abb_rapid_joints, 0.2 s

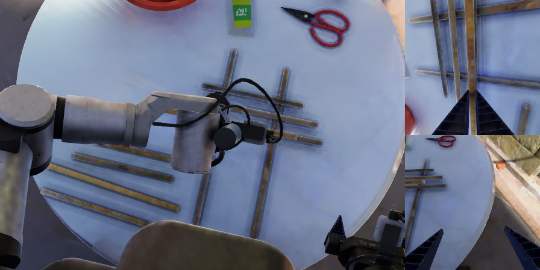R joints 42 -44 3 -145 -8 44 -57, 244 -315 131, 71 0 -71, 1 -100 0, 103. L joints -69 31 -79 -92 44 67 94, 399 10 62, 31 -14 -94, -95 -1 -32, 11. Camera 136 -15 1143, 21 5 -98, 21 -98 0
T_ROB_R: MoveAbsJ [42.3,-44.0,3.2,-144.6,-8.5,43.5,-56.9], vmax, fine, tool0;
T_ROB_R: g_MoveTo 103.0;
T_ROB_L: MoveAbsJ [-68.6,30.8,-79.3,-91.7,43.8,67.0,93.9], vmax, fine, tool0;
T_ROB_L: g_MoveTo 11.3;

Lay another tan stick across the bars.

T_ROB_R: g_MoveTo 103.2;
T_ROB_L: MoveAbsJ [-68.2,25.8,-79.1,-89.7,41.8,69.2,91.7], vmax, fine, tool0;
T_ROB_L: g_MoveTo 0.0;
